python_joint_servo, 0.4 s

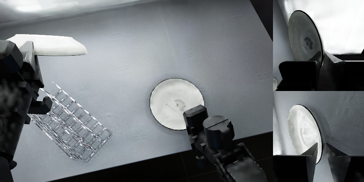R joints 10 65 20 -4 0 89, 275 -197 30, 64 12 -76, -74 -15 -65, 17. L joints -15 74 74 -8 1 -89, 416 135 379, 95 -27 -15, 15 -5 99, 5. Camera 155 -1 753, 35 -8 -93, -22 -98 0
right.servo_j([0.177, 1.126, 0.343, -0.071, -0.004, 1.559])
right.gripper.move(0.017)
left.servo_j([-0.259, 1.294, 1.289, -0.146, 0.022, -1.562])
left.gripper.move(0.005)

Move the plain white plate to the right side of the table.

right.servo_j([0.177, 1.038, 0.352, -0.173, -0.004, 1.559])
right.gripper.move(0.016)
left.gripper.move(0.000)
